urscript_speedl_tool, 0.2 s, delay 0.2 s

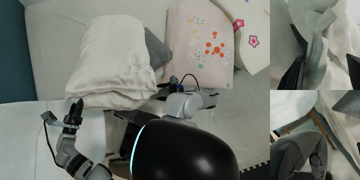R 127 697 207, -97 23 1, 9 34 94, 78. L -238 539 118, 11 10 99, 67 -74 0, 49. Camera 1261, 0 95 30, 100 0 0

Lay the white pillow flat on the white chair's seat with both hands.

speedl(in_tool([0.058, 0.013, -0.013, 0.09, 0.06, -0.10]), a=5) # right
rq_move(1) # right
speedl(in_tool([0.000, 0.000, 0.000, 0.00, 0.00, 0.00]), a=5) # left
rq_move(206) # left
